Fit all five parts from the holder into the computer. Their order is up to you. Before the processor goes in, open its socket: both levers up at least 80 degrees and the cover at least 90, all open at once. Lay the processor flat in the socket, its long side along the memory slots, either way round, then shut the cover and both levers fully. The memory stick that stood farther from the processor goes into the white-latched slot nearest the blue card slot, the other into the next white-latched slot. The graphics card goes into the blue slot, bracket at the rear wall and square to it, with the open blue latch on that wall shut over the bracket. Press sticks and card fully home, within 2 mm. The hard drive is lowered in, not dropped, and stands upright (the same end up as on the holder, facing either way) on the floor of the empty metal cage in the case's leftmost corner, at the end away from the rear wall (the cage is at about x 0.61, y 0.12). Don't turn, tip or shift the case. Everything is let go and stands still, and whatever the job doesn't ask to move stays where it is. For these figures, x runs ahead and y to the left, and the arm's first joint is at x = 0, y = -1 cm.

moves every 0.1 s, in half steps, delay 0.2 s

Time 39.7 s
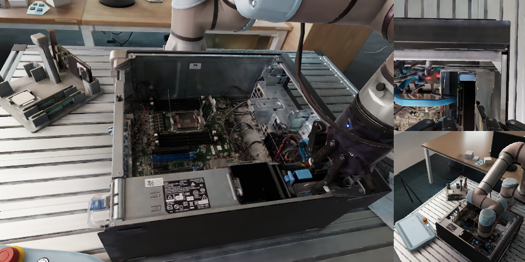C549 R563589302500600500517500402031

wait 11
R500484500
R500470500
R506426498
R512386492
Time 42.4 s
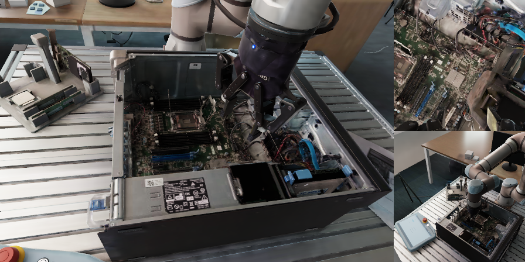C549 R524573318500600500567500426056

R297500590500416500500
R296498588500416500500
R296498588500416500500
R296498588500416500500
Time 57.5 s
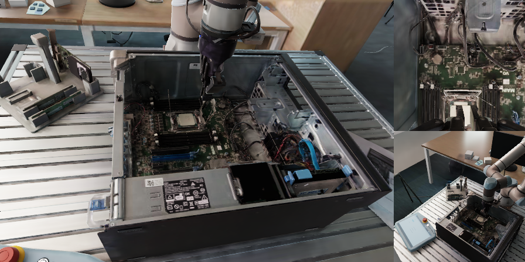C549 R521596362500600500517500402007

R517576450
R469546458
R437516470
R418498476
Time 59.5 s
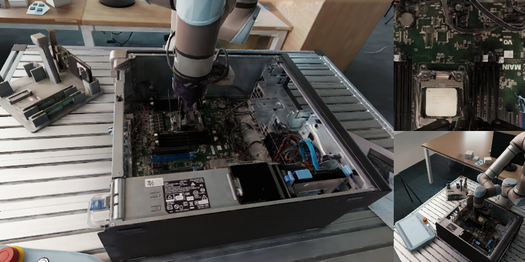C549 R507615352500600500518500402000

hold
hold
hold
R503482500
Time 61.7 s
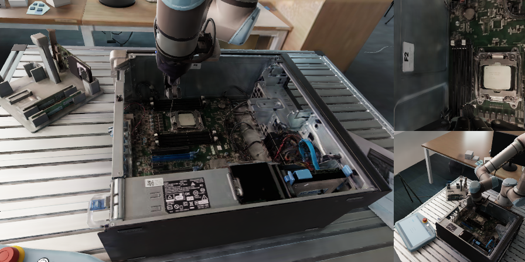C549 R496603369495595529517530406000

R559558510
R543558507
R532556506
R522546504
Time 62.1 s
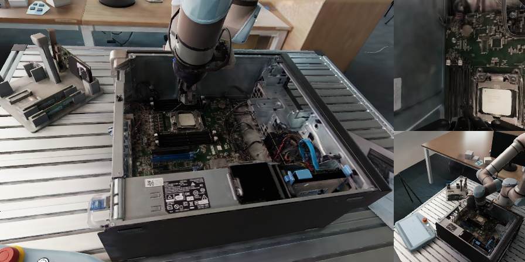C549 R506608371495596529517530406000

R514540504
R510530502
R506524500
R503516500
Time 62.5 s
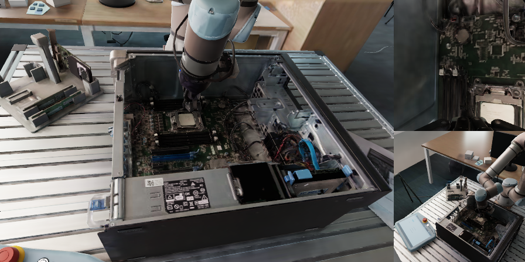C549 R509614371495596529517530406000

R503510500
R502506499
hold
hold
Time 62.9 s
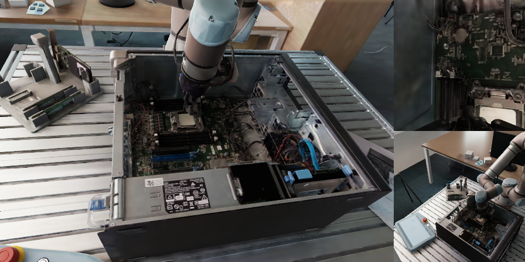C549 R509616372495596529517530406000

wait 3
R502484499
R502468499
R503420500
R502378499
R507332499
R513300499
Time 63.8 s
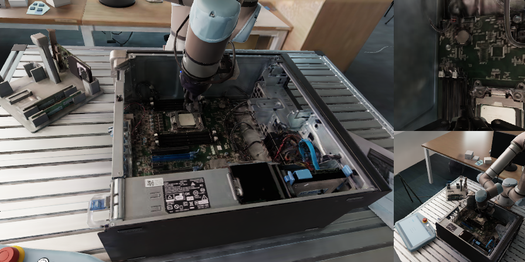C549 R509615372495595530517530406000

R492282499497494500500
R467272499496488498500
R405318495490474495516
R349368491486464493516
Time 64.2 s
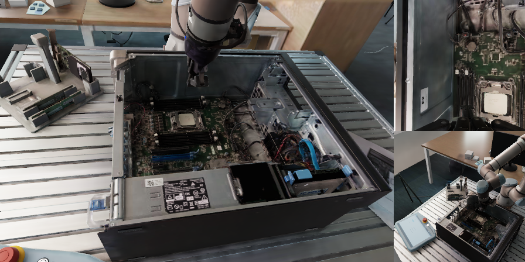C549 R509591371495595529517530406000

R309422489484454490516
R284462487482448489516
R273484486479444489500
R267494486479442489500
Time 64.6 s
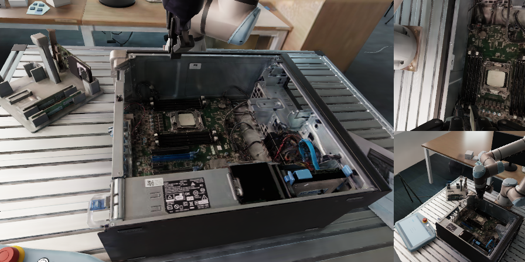C549 R494574370495597524531525408014

R266496487479440489500
R266494487479440489500
R261492486479440489500
R256490485479440489500
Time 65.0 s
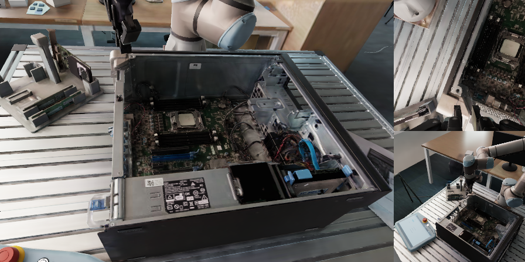C549 R467573368495599515553515416016

R278538487481446490500
R301586488484452490500
R364634494486466493500
R419668496490478495500
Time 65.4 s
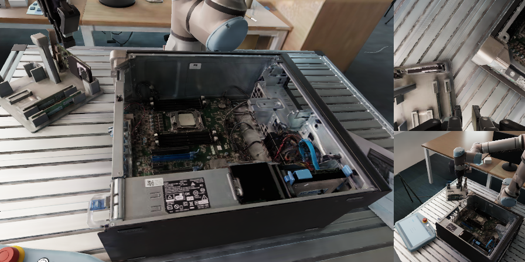C549 R439573366498600506572506431016

R462656499495488497500
R487632501496494498500
R497588500
R500554500
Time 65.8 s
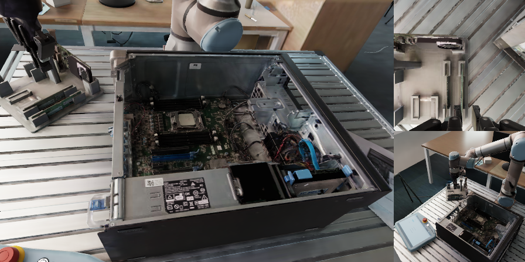C549 R426591365500600501580501439016

R501528502
R500514500
R500506500
hold
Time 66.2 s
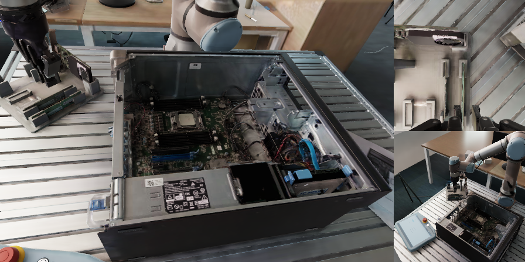C549 R426599365500600501580500440016

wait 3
R500510500
R500522500
R500554500
R500584500
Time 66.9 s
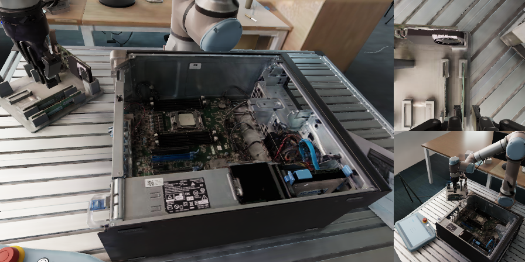C549 R426600365500600500580500440016

R500602500
R500612500
R501596502
R501576502
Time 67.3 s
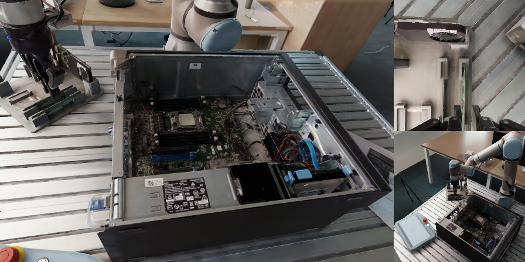C549 R426608365500600500580500440016

R501550502
R500530500
R500516500
R500508500
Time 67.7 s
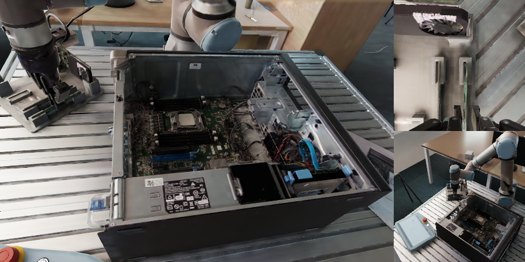C549 R426618365500600500580500440016

hold
hold
hold
hold
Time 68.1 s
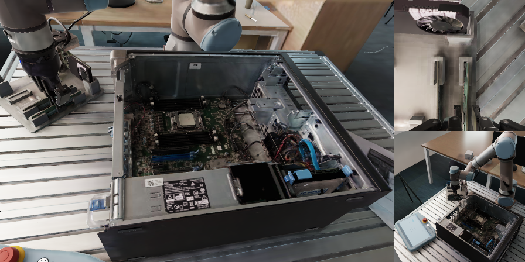C549 R426620365500600500580500440016

hold
R500498500501498502484
R500498500501498502484
R500498500501498502484
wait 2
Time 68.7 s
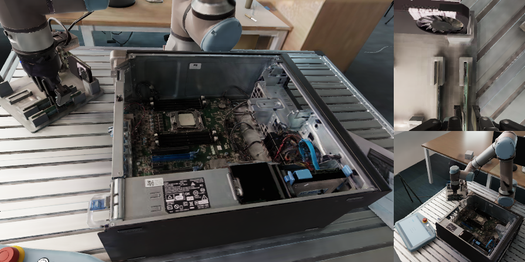C549 R426620365500600500580500440010

hold
hold
hold
hold
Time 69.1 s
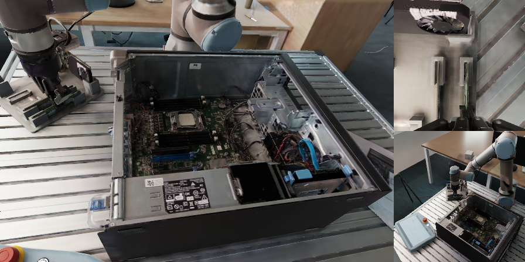C549 R426620365499600501581501441002

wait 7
R500488500
R500476500
R500448500
R497424500
R497382500
R497346500
R496314501
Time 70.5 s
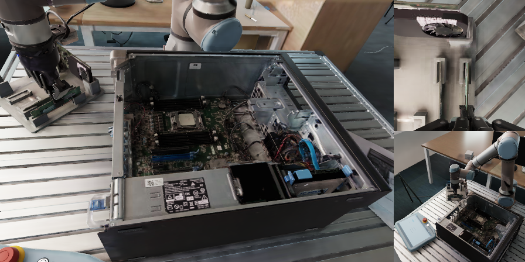C549 R426615365500600501581501441002

R491292502
R500278500500504500498
R511272498500508500498
R568320483500520500498
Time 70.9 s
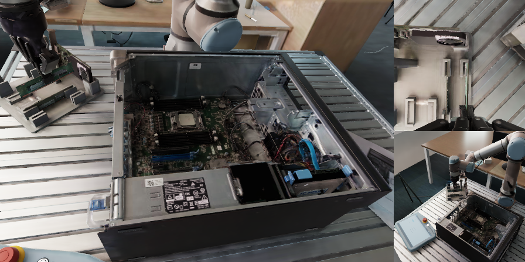C549 R425594365500600501581501441002

R623370467500530500498
R669426453500540500498
R696466445500548500498
R712486442500552500498
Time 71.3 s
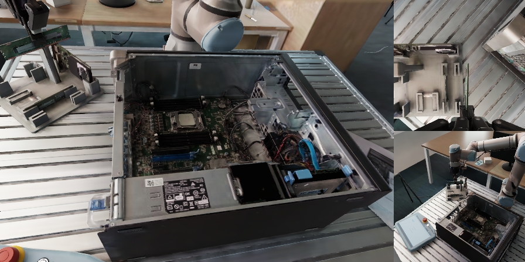C549 R432572363500600501576501435002

R719498441500554500498
R722500441500556500498
R722500441500558500498
R724496440500558500498
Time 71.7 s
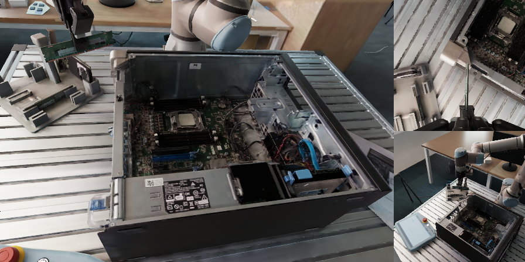C549 R456569356500600501561501421002

R724492440500558500498
R727502440500556500498
R727512440498554501498
R682572450498544501498
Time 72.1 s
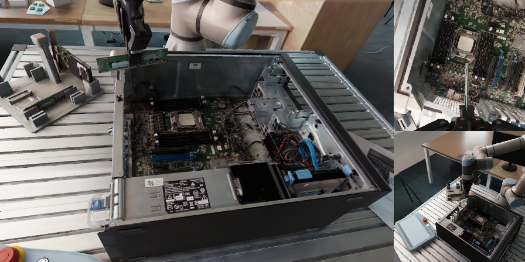C549 R479568350500600501543501410002

R637626462498534501498
R581676480500522500498
R540708491500512500498
R517704498500506500498
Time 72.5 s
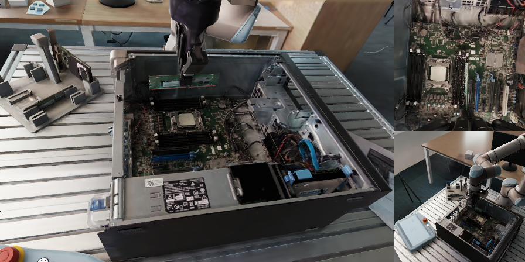C549 R505575342500600500522500402002

R505692503
R504652505
R502616506
R501576504
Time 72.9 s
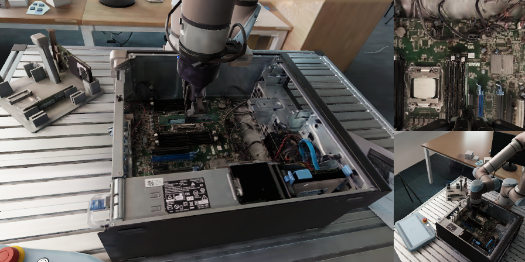C549 R509599341500600500518500402002

R503546503
R501524502
R501512502
R500506500
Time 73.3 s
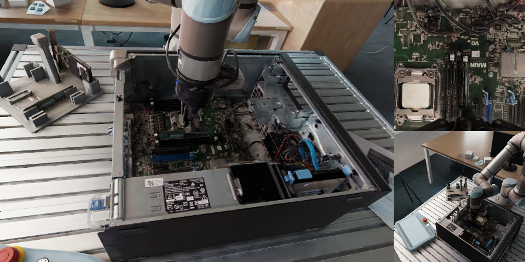C549 R509610341500600500518500402002

R500504500
hold
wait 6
R503504503
R503506503499500498498
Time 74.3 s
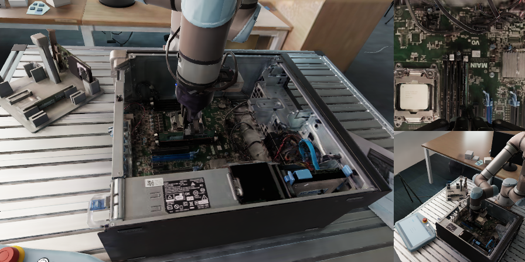C549 R509611341500600500518500402002

R503506503
R501504502
hold
hold
hold
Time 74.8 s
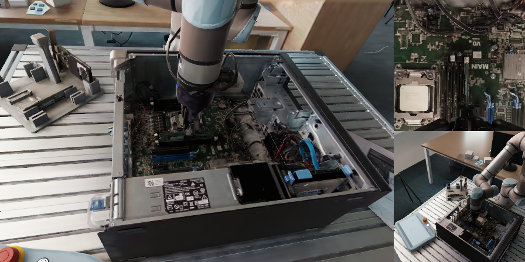C549 R509611342500600500518500402002

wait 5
R500500500
R500502500
R500502500
R500504500
R500506500
R501506502
R501506502
R501504502
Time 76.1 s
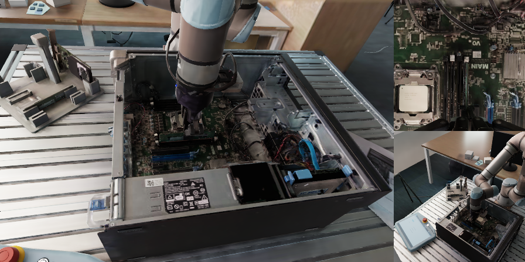C549 R509612342501600499518499402002

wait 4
R500504500
R500504500
R500508500
R500510500
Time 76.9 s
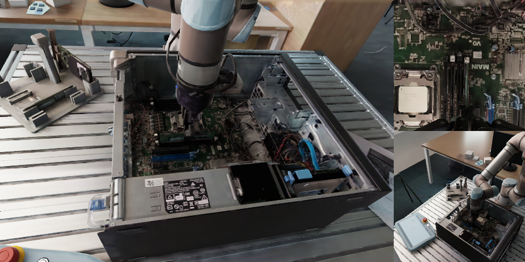C549 R509612342501600499518499402002

R500510500
R500510500
R500506500
R500504500
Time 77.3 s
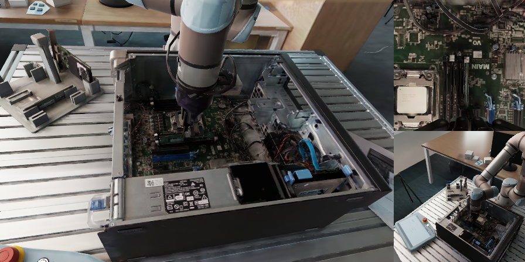C549 R509613342500600499518499402002

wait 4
R501502502
R501504502
R501504502
R501506502
R501506502
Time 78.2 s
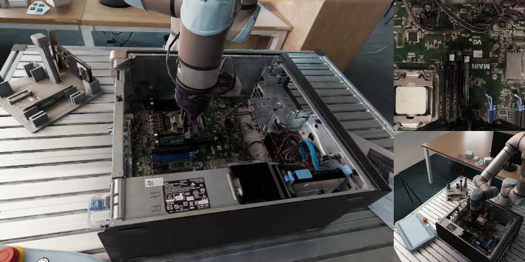C549 R509614342500600499518499402002

R501506502
hold
hold
hold
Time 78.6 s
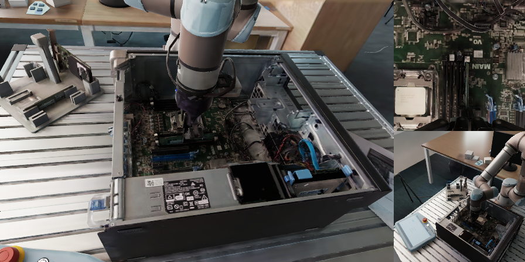C549 R509615342500600499518499402002

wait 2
R500500500500500500514
R500498500500500500506
R500498500500500500506
R498498501500500500506
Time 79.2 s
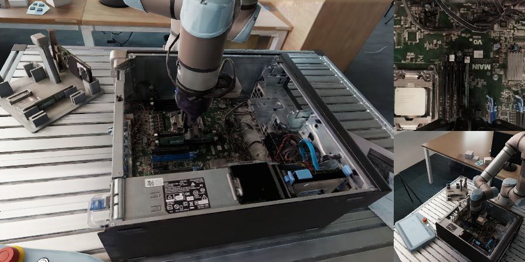C549 R509615342500600499518499402002

hold
hold
hold
hold
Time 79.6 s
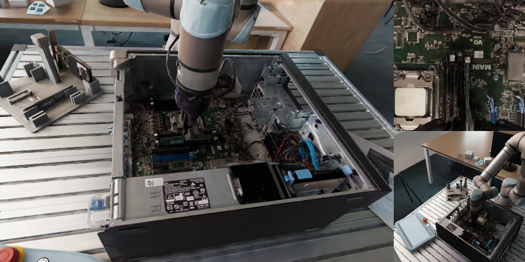C549 R509615342501600500518500402008

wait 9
R502486499
R502470499
R502426499
R500384497
R507340496
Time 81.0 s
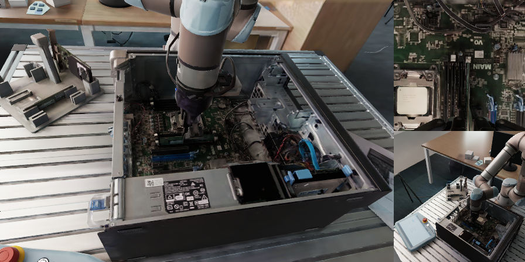C549 R509614342501600500518500402008

R512308495
R488290505500494500500
R464284513500488500500
R404330533500476500508
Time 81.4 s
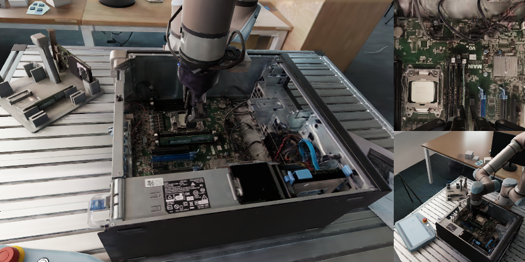C549 R509600342501600500518500402008

R355378550500468500508
R320430562500460500508
R299466567500454500508
R290486570500452500500
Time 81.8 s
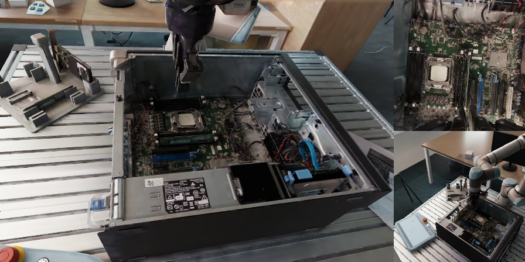C549 R500576344501600500526500403011

R287496572500450500500
R285500574501448502500
R285500574501448502500
R285498574501448502500
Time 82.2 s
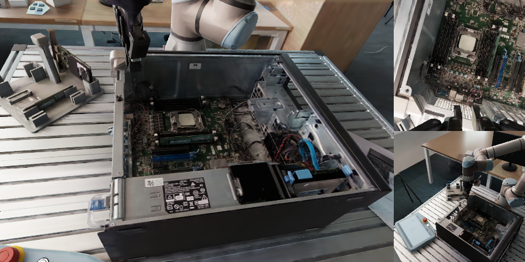C549 R475573352501600500544500410016

R283494571500448500500
R278494575500450500500
R274496576500450500500
R299546567500456500500
